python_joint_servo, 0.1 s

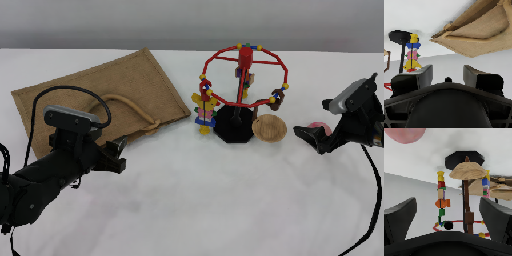R joints -19 107 -42 -82 -44 38, 386 -230 150, 59 58 -56, -70 71 0, 90. L joints -24 83 -20 -4 -25 4, 312 179 183, 77 -30 -56, 36 93 -1, 49. Camera 4 1 698, 54 4 -84, 3 -100 -2
right.servo_j([-0.338, 1.859, -0.736, -1.432, -0.767, 0.658])
right.gripper.move(0.090)
left.servo_j([-0.418, 1.442, -0.356, -0.069, -0.430, 0.078])
left.gripper.move(0.049)

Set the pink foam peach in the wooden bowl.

right.servo_j([-0.451, 1.963, -0.731, -1.415, -0.843, 0.511])
right.gripper.move(0.092)
left.gripper.move(0.050)
